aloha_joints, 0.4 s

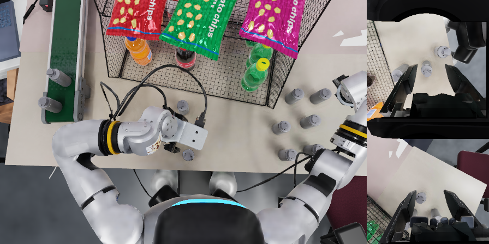R joints -53 -58 -9 40 92 53 -78, 326 -390 120, 29 -49 -82, -86 -51 0, 59. L joints -79 53 -62 -39 -35 68 -59, 194 45 103, -11 -27 -96, -95 32 2, 59. Camera 131 9 707, 17 6 -98, 4 -100 -5
[-1.378, 0.925, -1.075, -0.678, -0.613, 1.178, -1.024, 0.73, -0.926, -1.009, -0.165, 0.696, 1.614, 0.919, -1.364, 0.72]

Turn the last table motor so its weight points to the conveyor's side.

[-1.238, 0.929, -0.878, -0.919, -0.791, 1.378, -0.857, 0.73, -0.926, -1.009, -0.165, 0.696, 1.614, 0.919, -1.364, 0.73]
